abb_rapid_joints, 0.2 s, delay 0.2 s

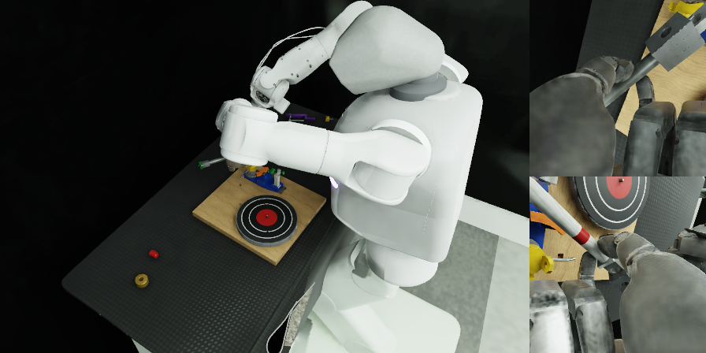R joints 116 -21 -43 82 -19 19 -29, 444 -25 201, -53 37 -76, -75 21 63, 10, tips -39 -87 191, -36 -103 191, -21 -77 97, -3 -80 91, 17 -87 79. L joints 111 -22 -34 84 75 -59 -25, 497 51 199, 45 -61 -65, -57 37 -74, 10, tips -40 91 190, -39 107 190, -20 80 101, 0 82 92, 19 85 84. Camera -75 837 1086, 35 -61 -71, -86 -51 1
T_ROB_R: MoveAbsJ [116.0,-21.1,-42.7,81.7,-19.2,19.5,-29.3], vmax, fine, tool0;
T_ROB_R: g_MoveTo 9.8;
T_ROB_R: Set_thumb [-38.5,-87.4,191.5];
T_ROB_R: Set_index [-36.0,-102.8,191.2];
T_ROB_R: Set_middle [-21.4,-76.6,97.0];
T_ROB_R: Set_ring [-2.9,-80.1,91.3];
T_ROB_R: Set_little [17.1,-86.7,79.3];
T_ROB_L: MoveAbsJ [110.7,-22.3,-34.0,83.8,75.0,-58.5,-24.7], vmax, fine, tool0;
T_ROB_L: g_MoveTo 9.9;
T_ROB_L: Set_thumb [-39.9,90.9,190.1];
T_ROB_L: Set_index [-39.3,107.0,190.4];
T_ROB_L: Set_middle [-20.3,79.7,100.5];
T_ROB_L: Set_ring [0.0,81.8,91.5];
T_ROB_L: Set_little [18.9,85.5,83.9];

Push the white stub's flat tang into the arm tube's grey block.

T_ROB_R: MoveAbsJ [117.2,-16.3,-46.1,78.6,-15.1,18.8,-27.5], vmax, fine, tool0;
T_ROB_R: g_MoveTo 0.0;
T_ROB_R: Set_thumb [-38.6,-87.3,191.6];
T_ROB_R: Set_index [-36.0,-102.9,191.2];
T_ROB_L: MoveAbsJ [110.7,-22.4,-34.0,83.9,75.1,-58.6,-24.6], vmax, fine, tool0;
T_ROB_L: g_MoveTo 0.0;
